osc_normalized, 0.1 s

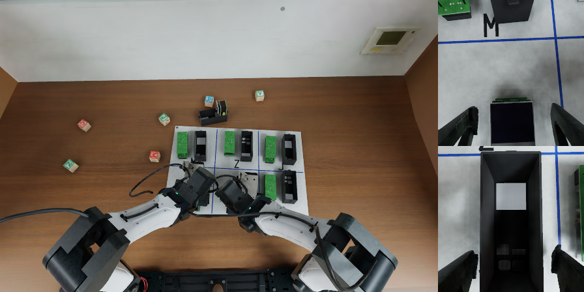R 241 -97 26, 47 -4 -88, -11 -99 -1, 69. L 282 59 33, 52 -6 -85, -11 -99 1, 64. Camera -6 -3 899, 45 -2 -89, -3 -100 0

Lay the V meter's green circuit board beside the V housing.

[-0.022, 0.001, 0.089, 0.009, -0.013, -0.005, -0.45, -0.001, 0.002, 0.001, -0.001, 0.001, 0.007, 0.52]
